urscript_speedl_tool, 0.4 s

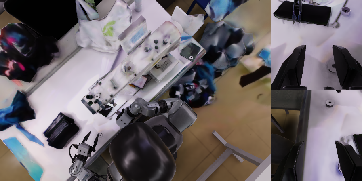R -81 725 -124, -55 60 -58, -72 1 69, 41. L -224 736 -187, 30 49 82, 94 1 -35, 37. Camera 792, 0 100 7, 100 0 0

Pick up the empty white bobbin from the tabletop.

speedl(in_tool([0.000, 0.000, 0.000, 0.00, 0.00, 0.00]), a=5) # right
rq_move(124) # right
speedl(in_tool([-0.018, 0.018, -0.023, -0.01, 0.00, 0.01]), a=5) # left
rq_move(137) # left
